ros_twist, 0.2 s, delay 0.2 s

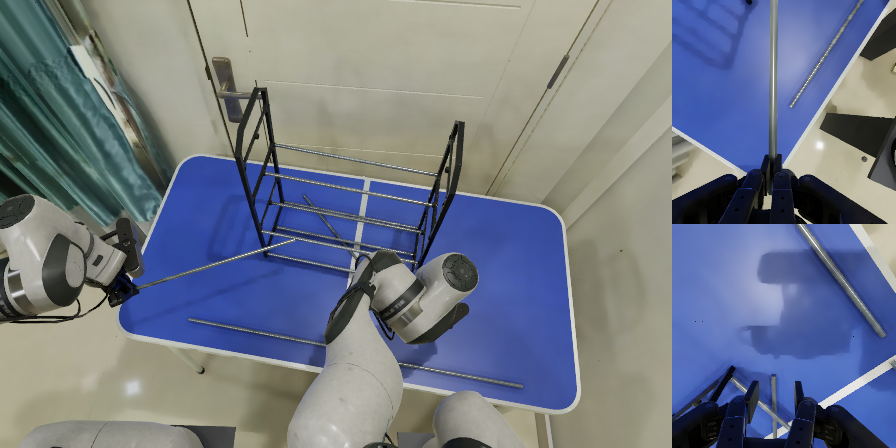R 360 -206 96, 18 14 -97, -62 79 0, 40. L 327 402 209, 2 -13 -99, -91 -41 3, 8. Camera -4 -36 1130, 49 0 -87, 3 -100 2

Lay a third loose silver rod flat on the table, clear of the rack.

right_twist: {linear: {x: 0.000, y: 0.000, z: 0.000}, angular: {x: 0.00, y: 0.00, z: 0.00}}
right_gripper: {position: 0.040}
left_twist: {linear: {x: -0.003, y: 0.015, z: -0.004}, angular: {x: 0.01, y: 0.01, z: 0.00}}
left_gripper: {position: 0.000}
